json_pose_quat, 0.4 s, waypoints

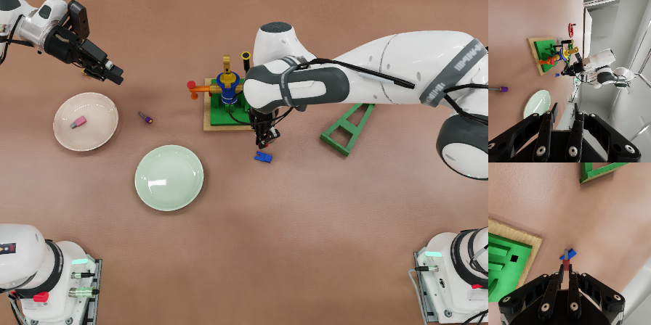R 329 -26 66, -40 8 -91, -82 -47 32, 15. L 445 334 249, -43 -85 -31, -7 -32 95, 39. Camera -66 13 1039, 33 1 -94, -2 -100 -2
{"right": {"position": [0.329, -0.026, 0.066], "rotation": [0.072, 0.835, -0.509, -0.195], "gripper": 0.015}, "left": {"position": [0.445, 0.334, 0.249], "rotation": [0.564, 0.795, -0.157, -0.161], "gripper": 0.039}}

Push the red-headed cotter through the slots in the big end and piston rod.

{"right": {"position": [0.327, -0.029, 0.068], "rotation": [0.081, 0.831, -0.515, -0.194], "gripper": 0.000}}
